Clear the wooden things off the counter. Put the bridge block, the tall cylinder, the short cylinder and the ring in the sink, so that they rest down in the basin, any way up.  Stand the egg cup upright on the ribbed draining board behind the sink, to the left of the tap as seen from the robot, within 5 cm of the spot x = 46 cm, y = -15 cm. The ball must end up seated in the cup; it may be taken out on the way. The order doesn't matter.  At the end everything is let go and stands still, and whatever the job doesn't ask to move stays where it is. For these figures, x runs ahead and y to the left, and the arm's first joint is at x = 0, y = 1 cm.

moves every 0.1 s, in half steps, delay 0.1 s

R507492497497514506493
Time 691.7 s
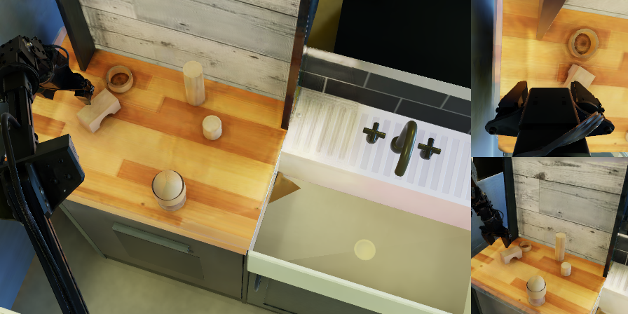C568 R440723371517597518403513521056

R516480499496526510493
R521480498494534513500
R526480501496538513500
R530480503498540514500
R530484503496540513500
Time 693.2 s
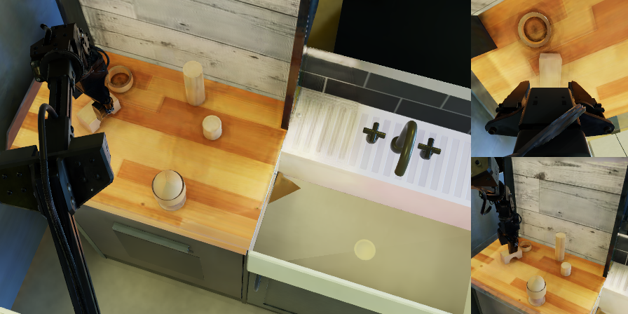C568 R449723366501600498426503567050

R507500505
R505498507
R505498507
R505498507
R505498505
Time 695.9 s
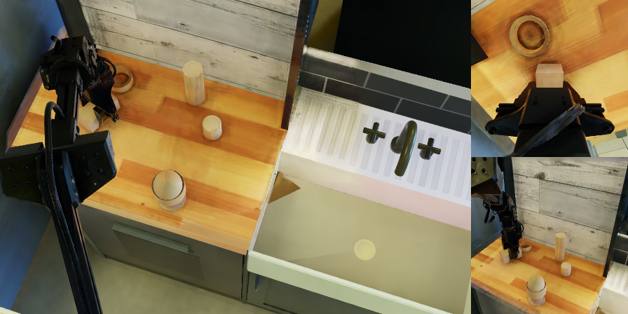C568 R450728367500600500428500569029

R528450491500502500490
R533460487
R522474492
R511486496
R502492498
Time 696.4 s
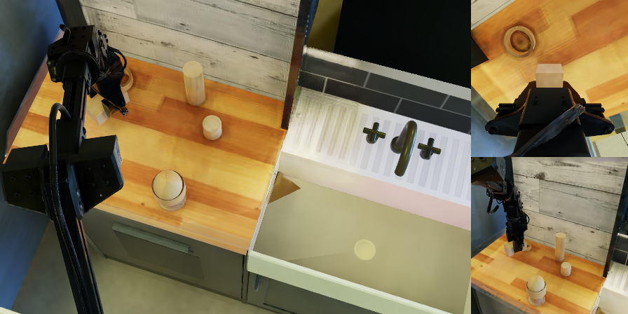C568 R455721366500600500431500572029

R500494498
R500494498
R500494498
R500494498
R500496498
hold
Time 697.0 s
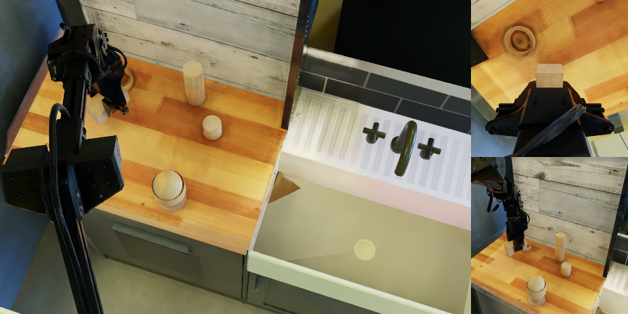C568 R455720366500600500430500571029

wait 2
R517498493
R537496486
R556494479500504500490
R569492478502506500490
R573492478504506501490
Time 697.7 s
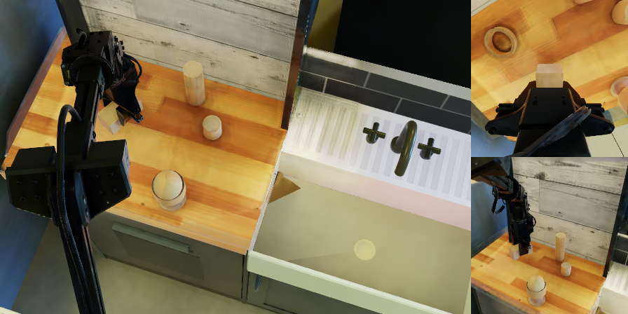C568 R463720360500600496429503570029

R575492477504506499490
R575494477504506499490
R575494477504506499490
R575496477504506499490
R576498475502506498490
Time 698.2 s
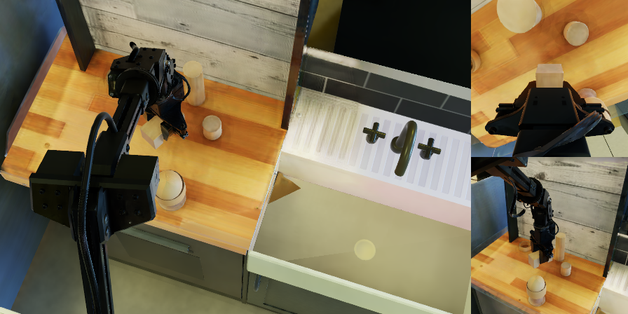C568 R479719354500600497430502572029

R576496475502506498490
R576498473502506498490
R578498475504506499490
R578500473502506498490
R576500473502508498490
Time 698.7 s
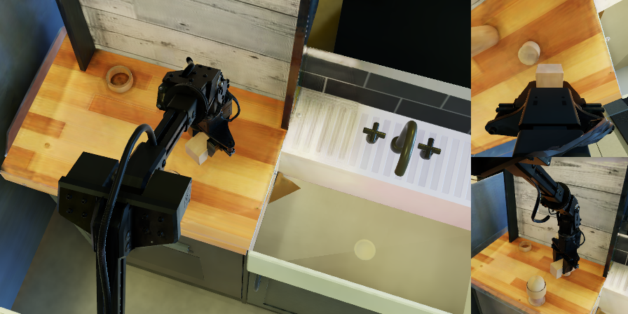C568 R495719347500600497431502573029

R576504471502508498490
R576506471502506498490
R576510471502506498490
R574516470502508498490
R574520470502508498490
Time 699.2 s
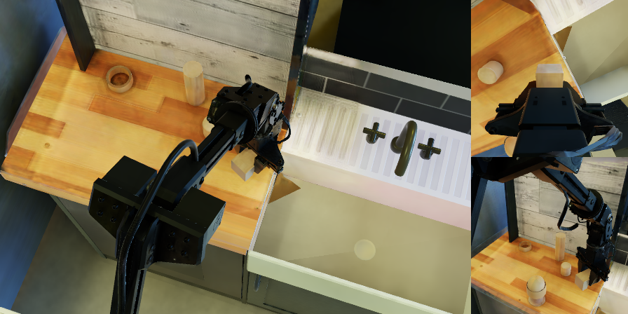C568 R511719340500600499433501574029

R572530470502506500490
R570534472500506500490
R567540475500508498490
R561546476
R551548478
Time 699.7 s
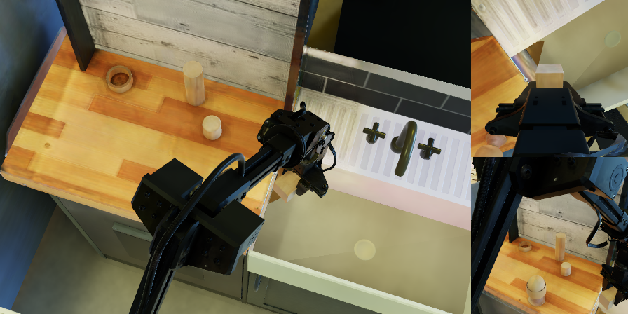C568 R526727335500600499435500576029

R544550481
R535548486
R530548489500504500490
R524544492
R521540494
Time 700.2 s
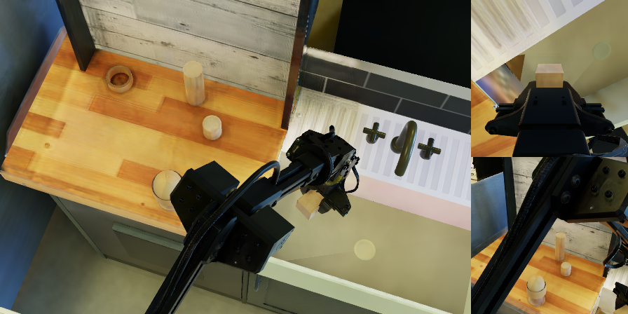C568 R533736331499600499436500577029

R519536493
R517534495
R515532495
R515530497
R515528497
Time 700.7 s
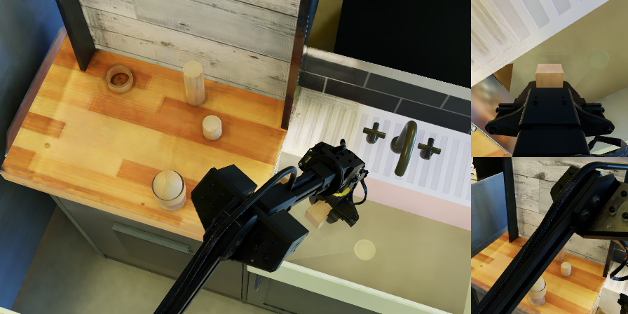C568 R537743330499600499436500577029

R514526498
R513528496502502498490
R513528496
R511528498
R511526498
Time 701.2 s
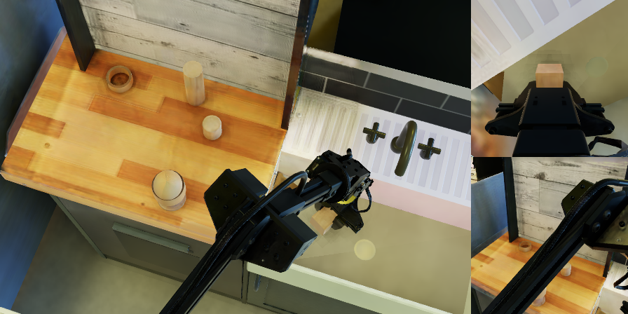C568 R539748329499600499437500577029

R508522499
R506520501
R504518503
R502520502
R502516502
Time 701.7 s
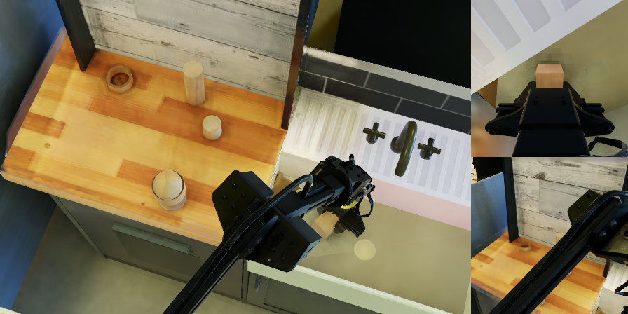C568 R540752329499600499437500577029

R502514502
R504510503
R504510503500500498521
R502508502500502498521
R504506503502502498518
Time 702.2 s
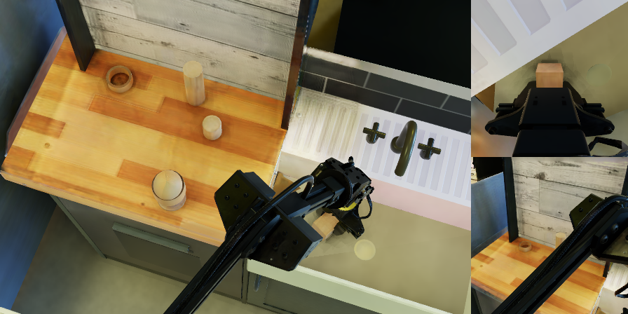C568 R540753329499600499437500577046

R504506503
R502506502
R502504500
hold
hold
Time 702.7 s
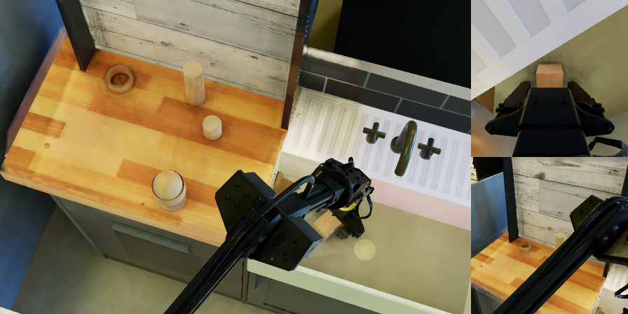C568 R540753329500600500437500577048

hold
R500480500
R498460502
R478434498500496498508
R464412498503490496508
R450402497505486493505
R441402500508484491500
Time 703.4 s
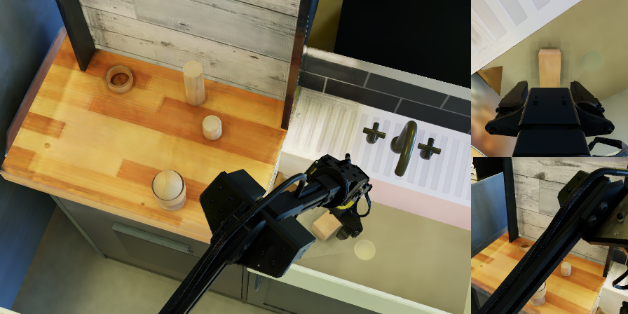C568 R536740326501600501436500577056

R435406503510480492500
R434412505510480492500
R436424505509482494500
R436436507509482494500
R436446507507482493500
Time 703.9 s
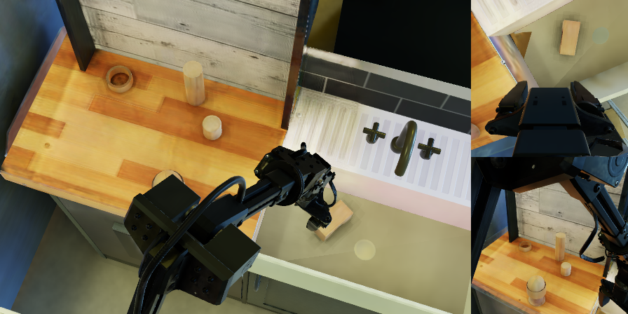C568 R521723325505600507427499569056

R432450506507484493500
R430454508507484493500
R428458508507484493500
R427464510507484493500
R427468510507482493500
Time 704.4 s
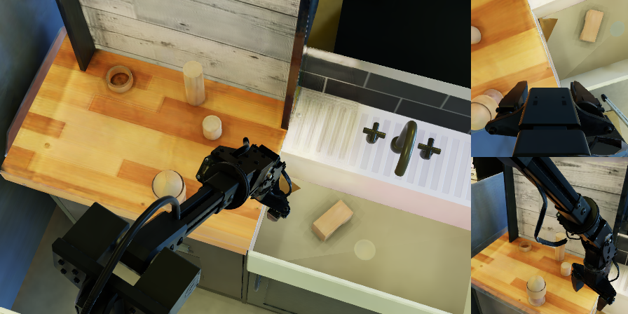C568 R506713326507599514421497562056

R432474508505484493500
R436476507505484493500
R442480506503484494500
R446484505503486494500
R453488504503488496500
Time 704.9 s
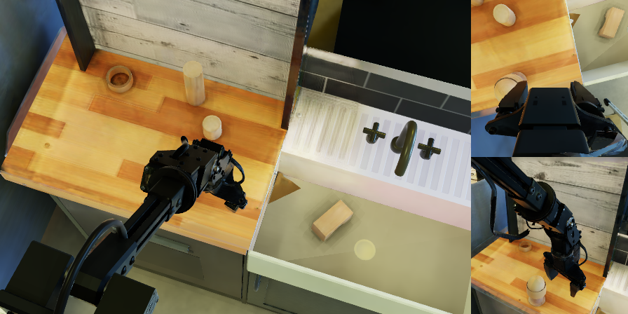C568 R493709327510598518417498556056

R455490504503488496500
R461490503503490496500
R463490502501490496500
R465494502501492496500
R465496500501492496500
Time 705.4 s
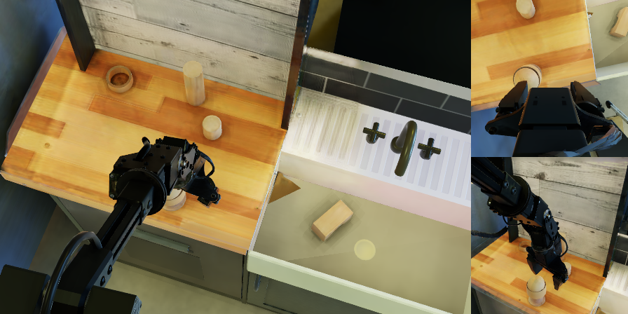C568 R485707328511597520415499553056

R467498500500490498500
R469500501500490498500
R471504503501494496500
R473508503501494496500
R480508500500492498500
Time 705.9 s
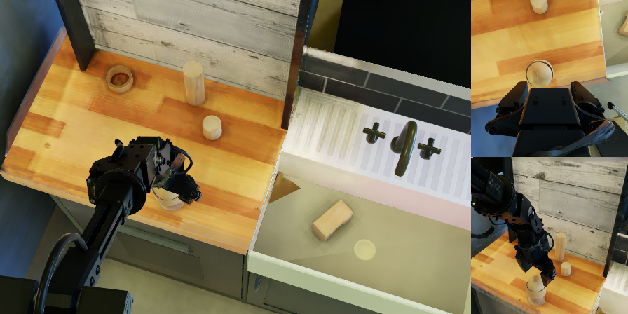C568 R479707329512597522414499551056

R484510499498494498500
R486512500
R486514500498494498500
R488516500500494498500
R492518501
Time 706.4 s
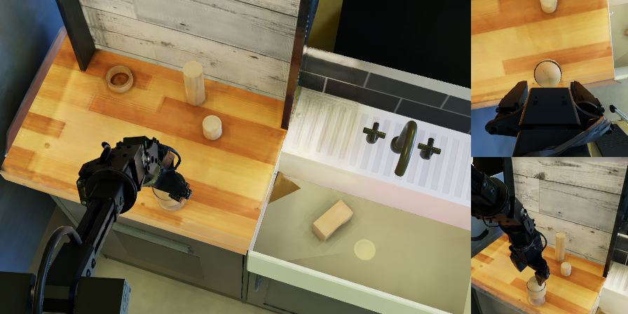C568 R477709330512596524413499549056

R492518499
R494512497
R496506497
R496502497
R496502497
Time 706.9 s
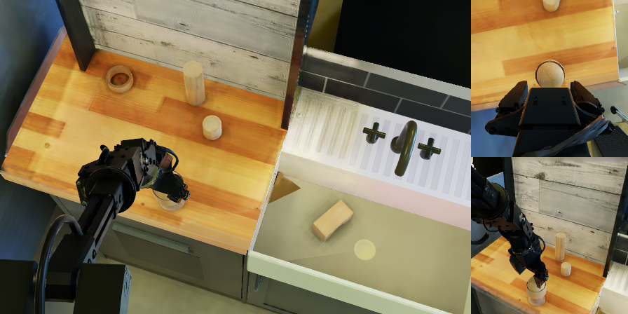C568 R477711330512597523413499549056

R496502497
R497502495
R497502495
hold
hold
hold
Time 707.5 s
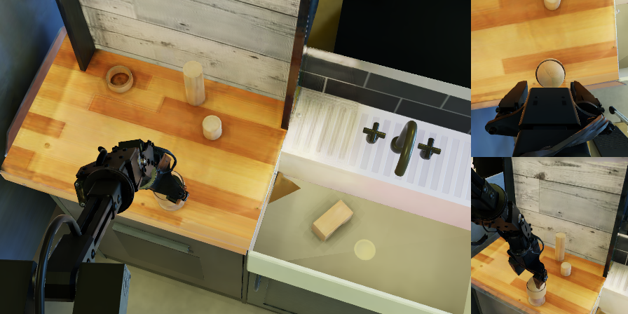C568 R476712330512597523412500548056

R505514505
R511528508
R512534510
R510534510
R512532510
R510530510
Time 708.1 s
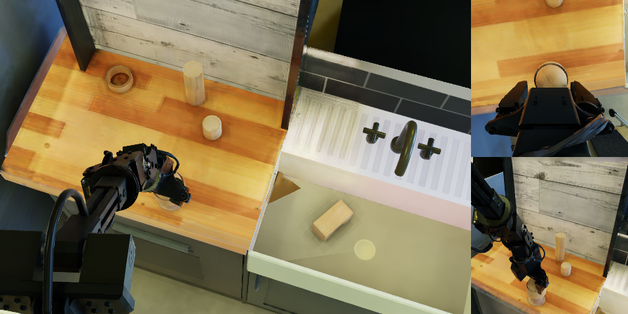C568 R477719331512597522411500546056

R510524510502504500500
R511522508
R509512506500504500460
R508506503500504500460
R506500503500502500460
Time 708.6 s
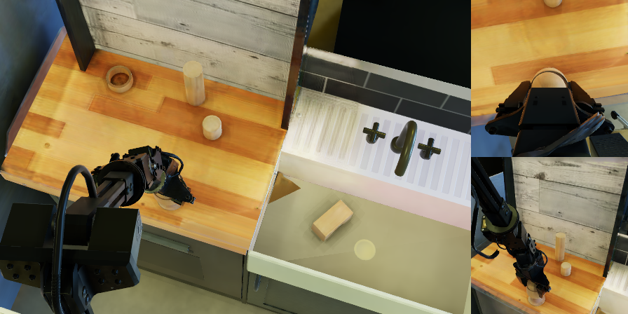C568 R478723333512597522412500548048

R506500503500500500460
R506500503500500500460
R508474501
R510450500
R523440506
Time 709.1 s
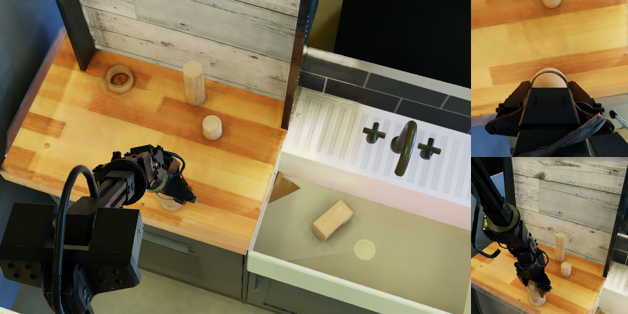C568 R479720332512597520412502547048

R538438513506504501490
R531462508504506501490
R515480505504504501490
R502492500
R500494502
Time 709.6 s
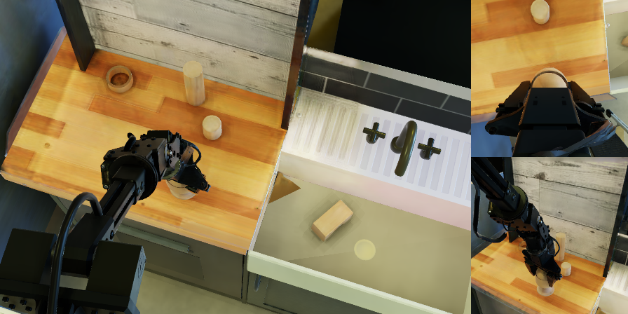C568 R483714334513597522412500548048

R500494500
R500494500
R502494500
hold
hold
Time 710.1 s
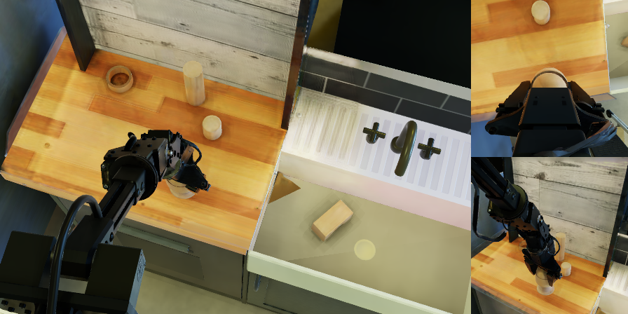C568 R483713334512597522412500548048

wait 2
R518500503
R537498507500502498490
R561498511500506498490
R573502511498506500490
R579506510498510502490
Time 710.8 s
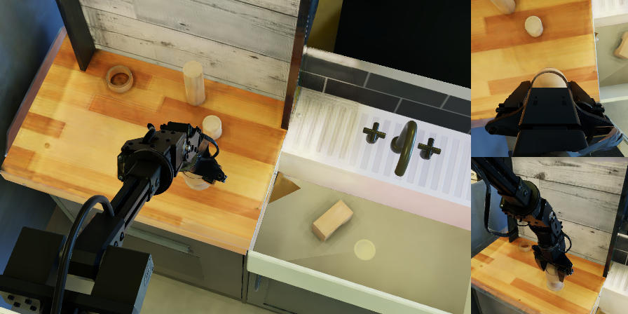C568 R492711337513596525412500547048

R580506508498510502490
R578508508498508502490
R578508510498508500490
R578510510498510500490
R575510511498510502490
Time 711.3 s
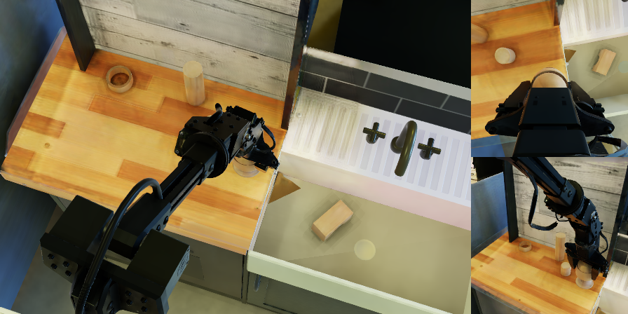C568 R509710341514596524414500551048

R573510511498508502490
R571510511498508502490
R563512509498506502490
R559514510498506502490
R551516511498506502490
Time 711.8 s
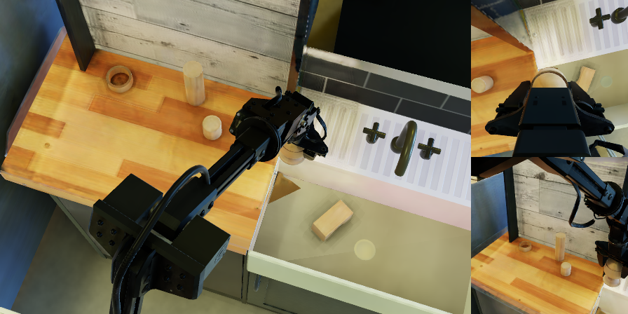C568 R525710345515596523416500554048

R545516510
R539516509
R535516510498504500490
R530516511
R525518510
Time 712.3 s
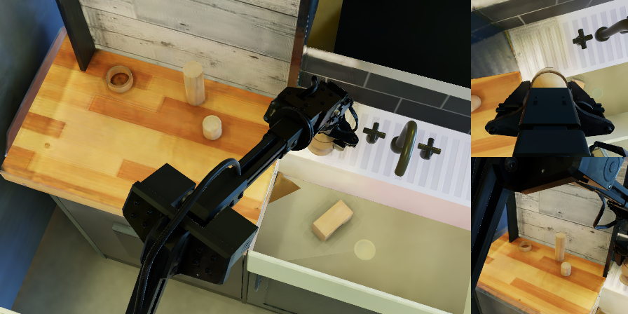C568 R534712349516596523417500556048

R520518512
R518520513
R514522513
R510524514498502502490
R508524514
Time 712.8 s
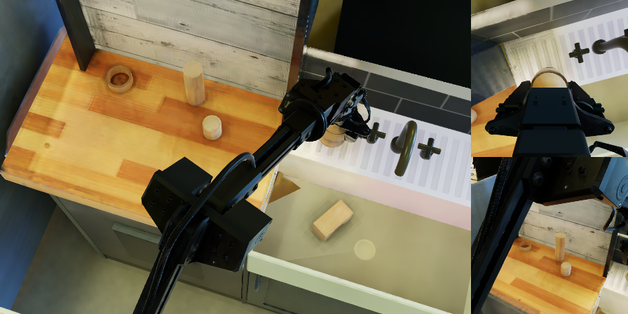C568 R538714353516596523417500556048

R508526514
R504528511
R500526510
R499522506
R497522504
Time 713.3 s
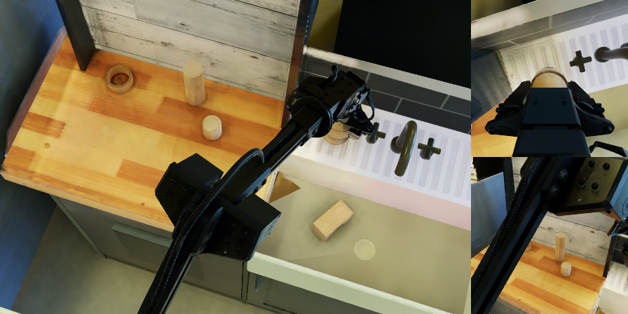C568 R540718355515596523417500556048

R500520502
R498522502
R498518502
R498514502
R500512502
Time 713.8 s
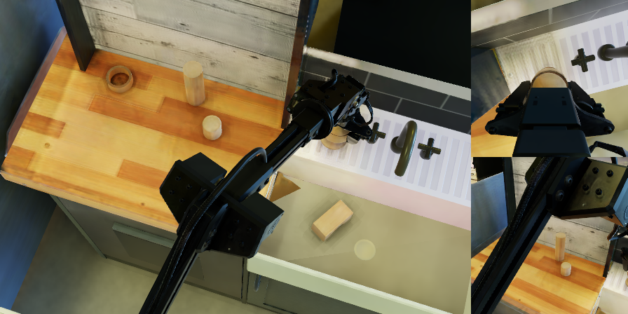C568 R540721355514597521417500556048

R500512502500502498514
R500510502498502498510
R498508502498500500509
R498510502
R496510501
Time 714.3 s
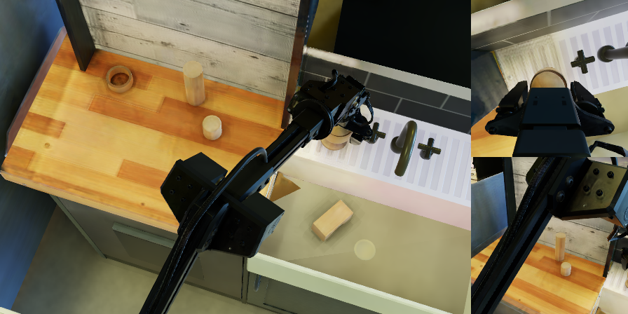C568 R540721356515596522418499557056

R496510499
R496508499
R498504502
R498504502
hold
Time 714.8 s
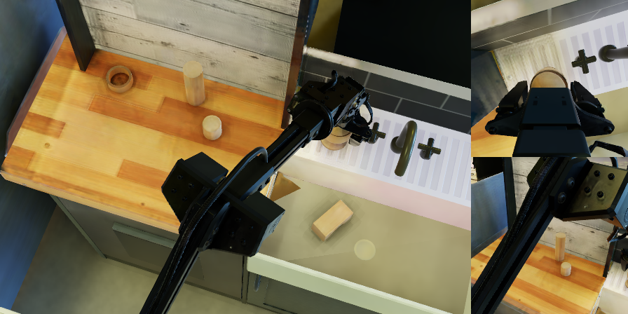C568 R540723355514597522418499557056

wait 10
R495480495
R493458493
R489436480
R481416468500498500500
R475424457498496500494
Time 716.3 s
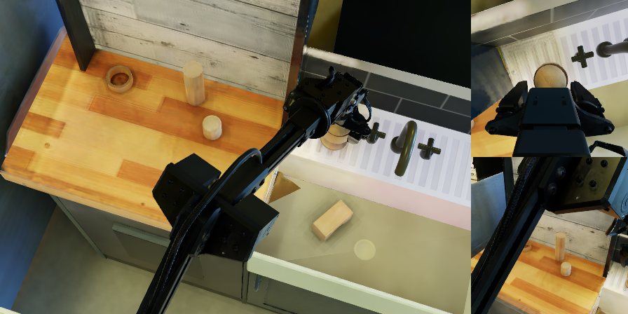C568 R537714353514597521418499557056

R474438451498494500494
R463454457498492502500
R453460469498492502500
R442468494498492502500
R434472515498490502500
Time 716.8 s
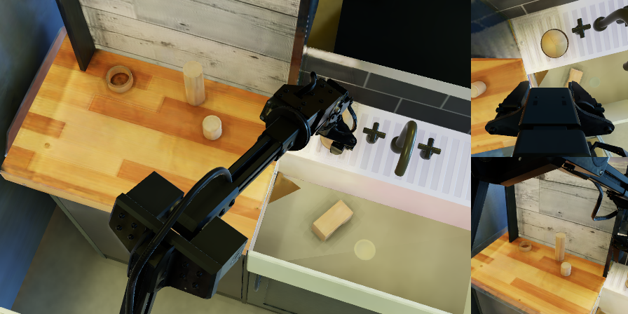C568 R528704345512597520415500553051

R427478532496488501500
R427482536493486503500
R428484542493486503500
R431484547496488501500
R433488545496486501500
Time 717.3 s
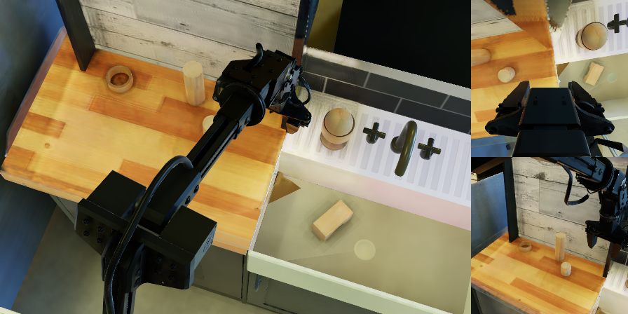C568 R512700353508598516412500547051

R436494541493486503500
R440498538493490503500
R447498535496490501500
R454500530496490501500
R457502527496492501500
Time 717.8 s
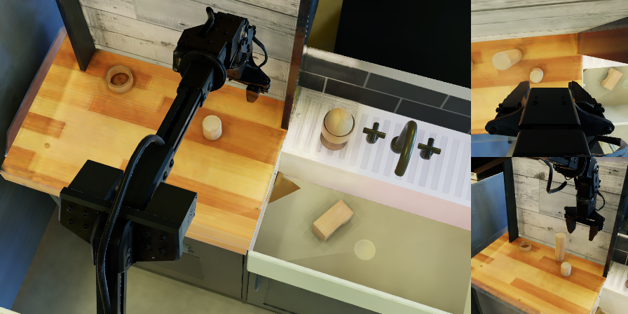C568 R500699362506599514408500539051

R463504524496494501500
R466504522496494501500
R470504519496496501500
R473506517
R475508516496496501500
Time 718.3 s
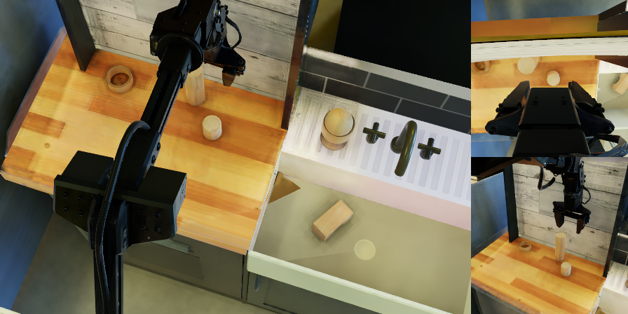C568 R493699367504599512407500537051

R479508515
R481512513498496500500
R482516511
R486518512498498502500
R485518514498496502500
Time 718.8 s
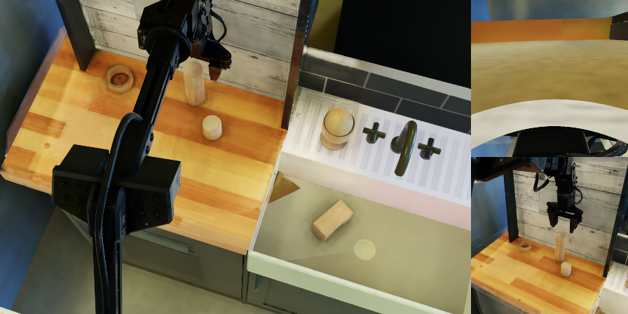C568 R488702370504599511406500535051

R492512509
R493514505
R493512505
R493512507
R493512507
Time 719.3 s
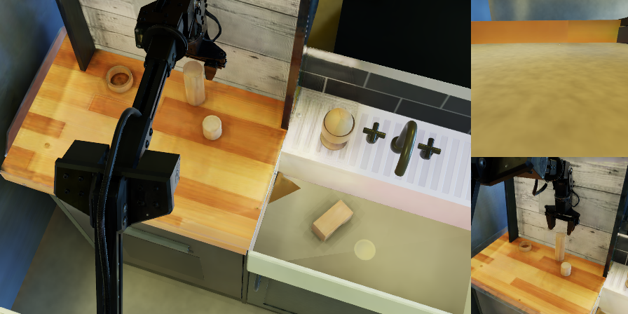C568 R487705372503600509406500534051

R493514505
R495516503
R497510504
R498504502
hold
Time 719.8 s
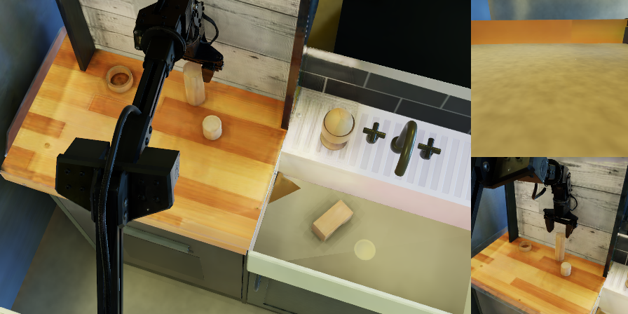C568 R486708372503600508406500533051

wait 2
R499510504
R501524504498500500500
R500532502
R500534500
R500530500
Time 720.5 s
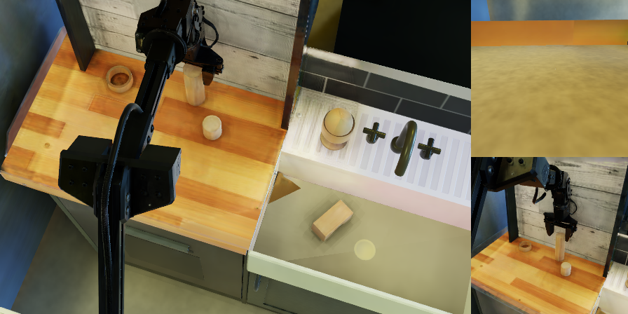C568 R486713373503600509406500533051

R500528498
R500528498498500502493
R501526496498500502493
R501518496498500500460
R501506496498500500460
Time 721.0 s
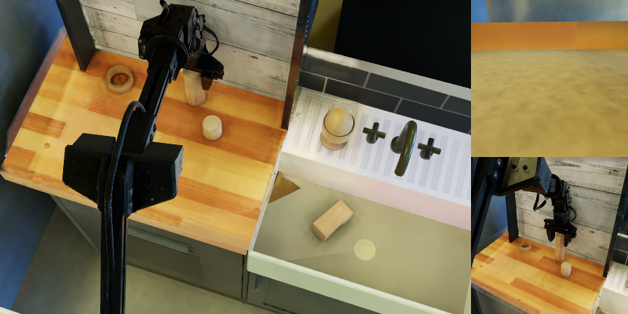C568 R486718374503600509406500534031

R500502498500500500470
R500500498500500500473
R500502498500500500473
R500502498500500500473
R505476497
R507448493
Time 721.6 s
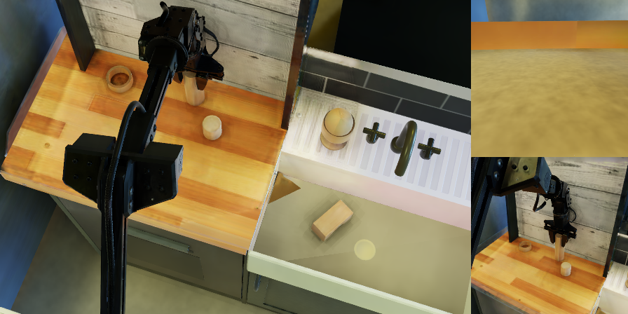C568 R486718374503600509406500533029

R517440483498496500490
R528430477
R524454482
R520476491
R511490496
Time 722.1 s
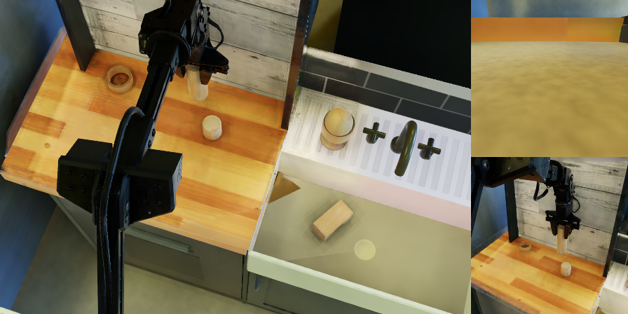C568 R489708371503600509406500533029

R505494497
R505494497
R507494497
R504494499
R502494500
